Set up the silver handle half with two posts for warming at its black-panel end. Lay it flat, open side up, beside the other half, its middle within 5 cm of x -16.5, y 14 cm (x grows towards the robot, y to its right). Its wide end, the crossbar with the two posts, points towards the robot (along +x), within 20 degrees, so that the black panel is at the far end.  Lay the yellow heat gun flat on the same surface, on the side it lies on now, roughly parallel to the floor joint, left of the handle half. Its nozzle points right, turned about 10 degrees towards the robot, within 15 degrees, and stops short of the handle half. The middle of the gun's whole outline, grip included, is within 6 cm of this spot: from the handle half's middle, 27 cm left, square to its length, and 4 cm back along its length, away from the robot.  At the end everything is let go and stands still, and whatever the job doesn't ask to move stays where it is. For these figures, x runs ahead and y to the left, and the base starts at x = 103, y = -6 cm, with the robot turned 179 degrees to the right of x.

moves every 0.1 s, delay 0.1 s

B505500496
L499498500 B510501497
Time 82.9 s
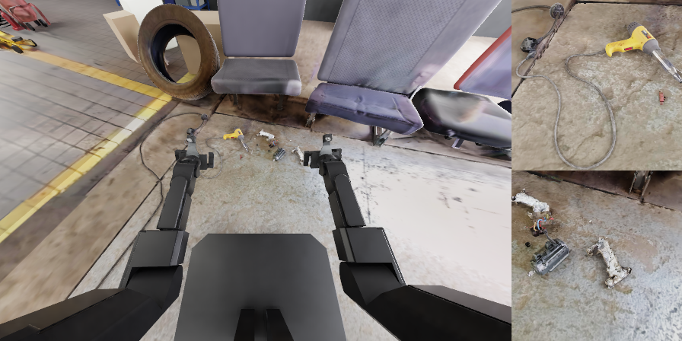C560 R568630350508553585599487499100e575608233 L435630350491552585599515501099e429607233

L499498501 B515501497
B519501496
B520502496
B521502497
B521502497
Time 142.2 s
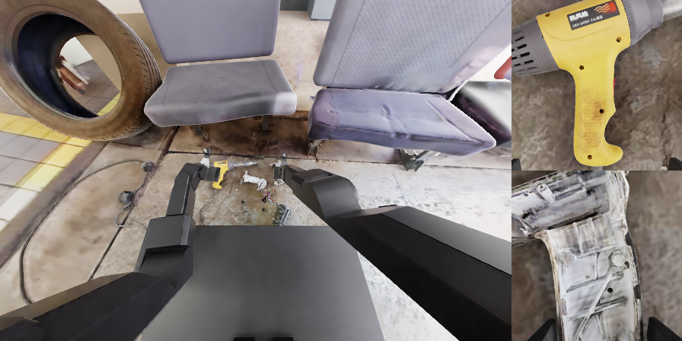C560 R537688354502590544600499496048e553588283 L444659339510588546598500479076e434608239

R497501500500500500481e498498503
R498501499e498497505
R498504496
hold
R500502498
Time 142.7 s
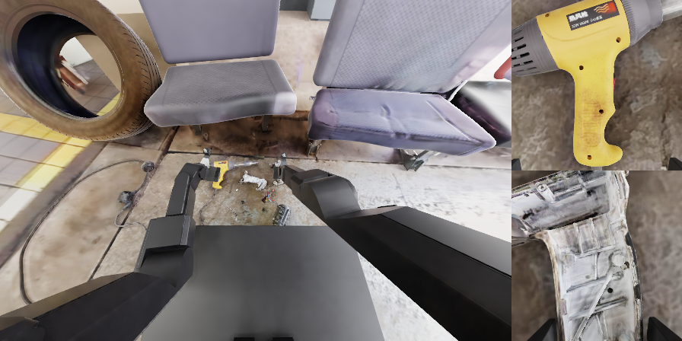C560 R536688354502590544600500496048e553588283 L444659339510588546598500479076e434608239

R500503497
R499501499
R499498499
R499495499500501500490
R500494503504503501490
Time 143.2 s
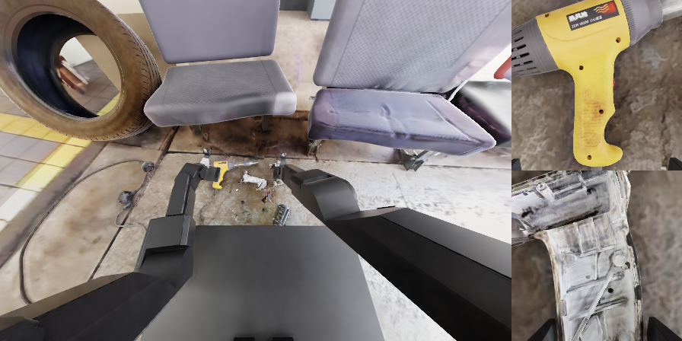C560 R535688352502591541600500495047e552589282 L444659339510588546598500479076e434608239

R504492508503505500490
R505494509503506499490
R503496509503506500490
R499501505501503501490
R500502505
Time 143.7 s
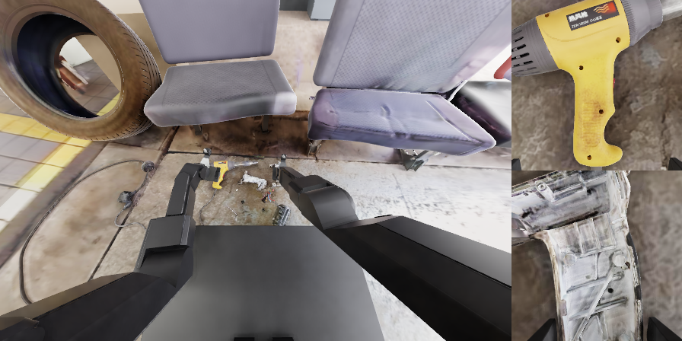C560 R535688352505590543599499489047e552592279 L444659339510588546598500479076e434608239

R502502502
R503502499
R503500502
R503501502
R503502500
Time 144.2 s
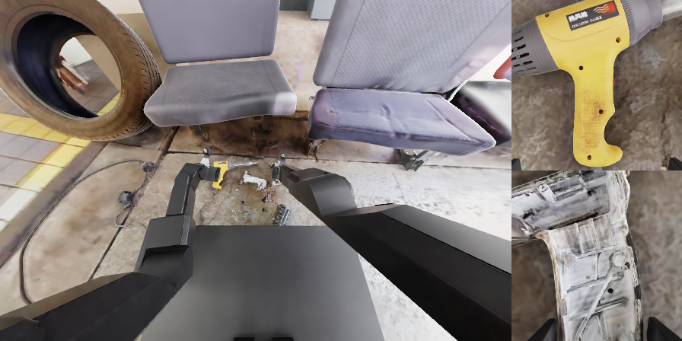C560 R535688353505590543599499489047e550587284 L444659339510588546598500479076e434608239

R503502500
R502501501
R502500501
R502499503
R501500504503500500490e500498503
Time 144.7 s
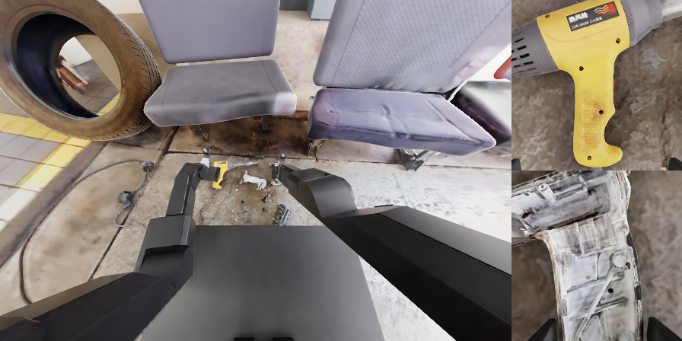C560 R534688353505590543599501488047e550588284 L444658339510588546598500479076e434608239

R504500502e500493508
R507503498499494494490
R506501501500497497490
R503501501
hold
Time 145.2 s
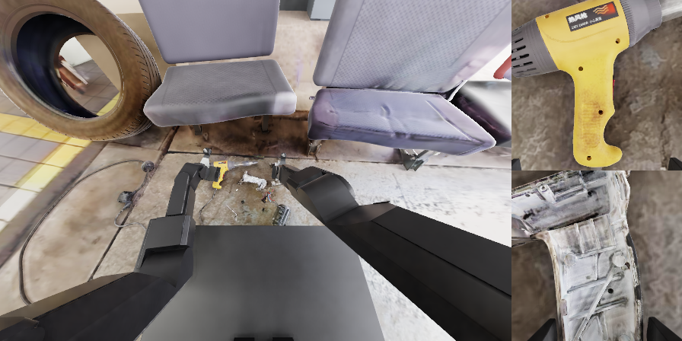C560 R535687353505590542599500487047e550587285 L444658339510588546598500479076e434608239

hold
hold
hold
hold
hold
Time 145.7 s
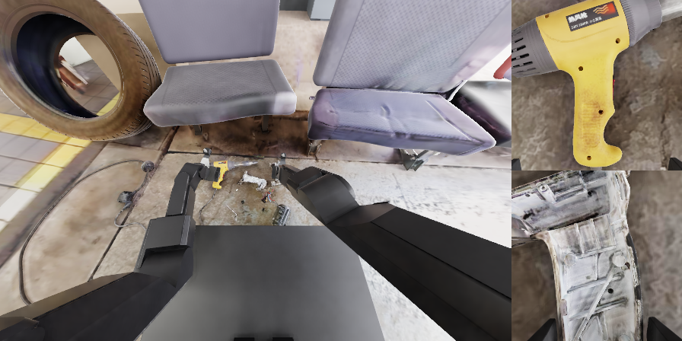C560 R535687353505590543599500488047e551587284 L444658339510588546598500479076e434608239

R500501501501500500536
R500501501501500500536
R501502500500500500528
R501503498499500500507
R501503498
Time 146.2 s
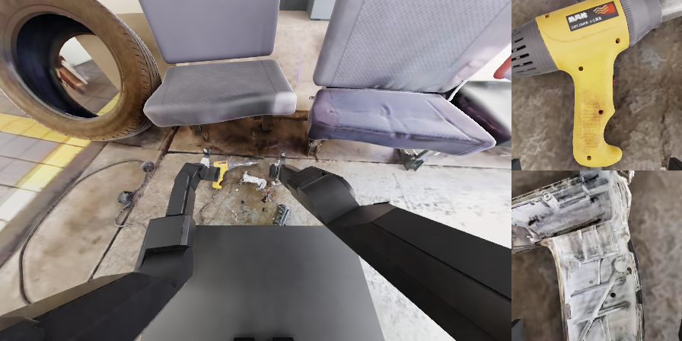C560 R534687354505590544599501488082e551587284 L444658339510588546598500479076e434608239

R501503498
R501503497
hold
R498497503
R500496500e510515485
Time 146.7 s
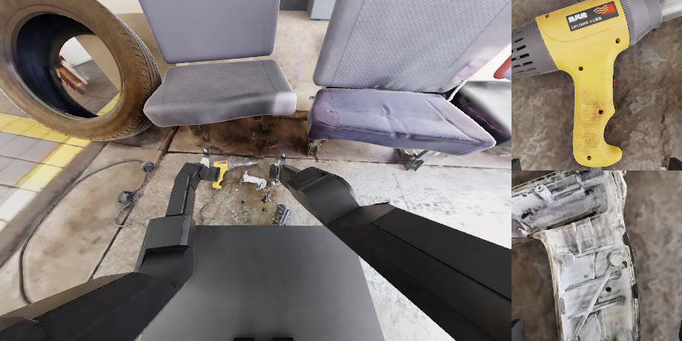C560 R535687353505591542599500487082e552589283 L444658339510588546598500479076e434608239

R499496499
R498492500
R496487501
R495479501503499501500
R496475498503499500500
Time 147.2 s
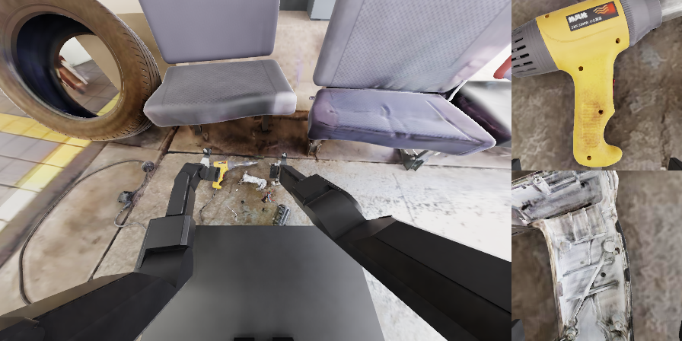C560 R535684351506591541599500486082e557594275 L444658339510588546598500479076e434608239

R494465495504499501500
R493456493503498501500
R492451494504498502500
R492451496505499502500
R492460497504498502500
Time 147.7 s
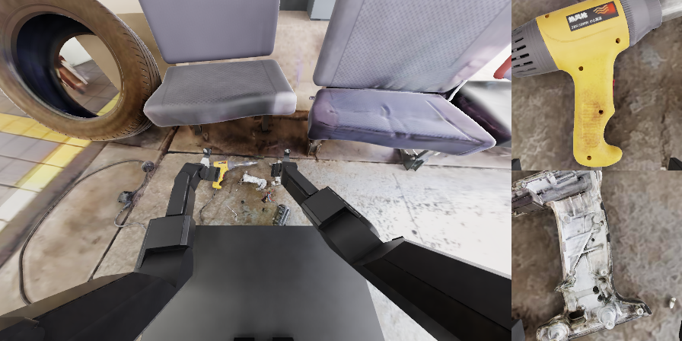C560 R535666345507591540599499486082e566600263 L444658339510588546598500479076e434608239

R493471496503498501500
R498485497
R498495498
R500500497
R500501497
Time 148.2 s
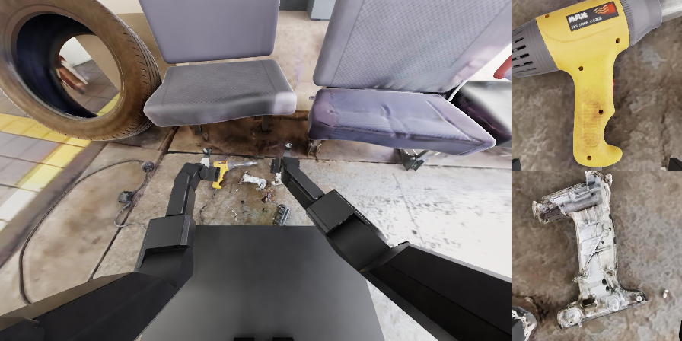C560 R534659345505590543599500487082e569601261 L444658339510588546598500479076e434608239

R500501497
R500500498
hold
hold
hold
R501502499
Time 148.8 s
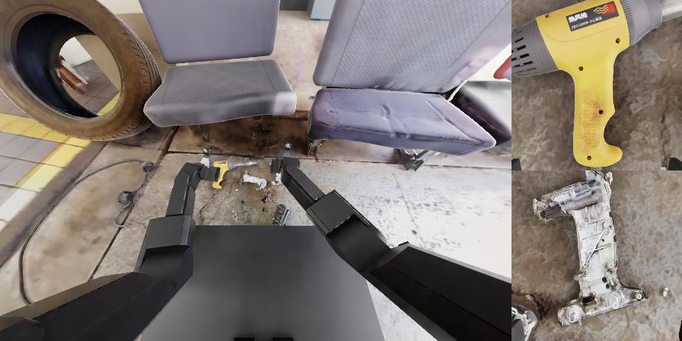C560 R534658344505590543599500487082e569601260 L444658339510588546598500479076e434608239

R501502499
R500502500
hold
hold
hold
hold
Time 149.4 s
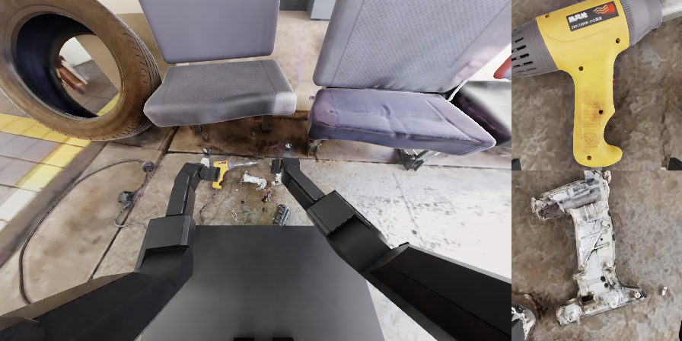C560 R534658344505590543599500487082e570601260 L444658339510588546598500479076e434608239

hold
hold
hold
hold
hold
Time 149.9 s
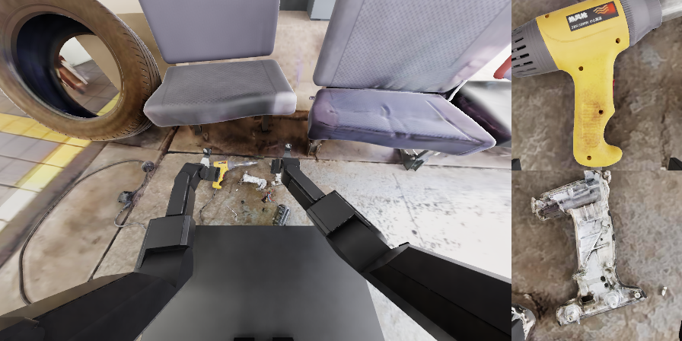C560 R534658344505590543599500487082e570601260 L444658339510588546598500479076e434608239

hold
hold
hold
